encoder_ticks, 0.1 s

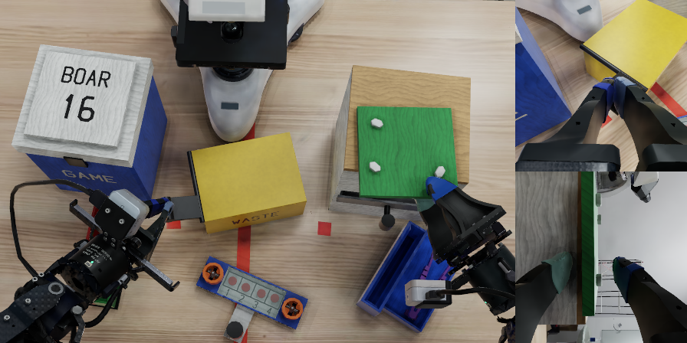R joints -11 48 -17 68 -35 -41 50, 294 -214 190, 80 60 0, 0 0 100, 36. L joints -6 -48 51 90 -37 5 -11, 283 101 113, 74 -53 -42, -59 -81 0, 0. Camera 58 -25 903, 33 1 -94, 4 -100 0
1925,2596,1859,2826,1645,1577,2616,36,1982,1498,2629,3071,1627,2106,1922,0

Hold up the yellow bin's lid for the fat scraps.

1921,2597,1860,2831,1641,1580,2609,0,1981,1504,2633,3044,1631,2095,1900,0
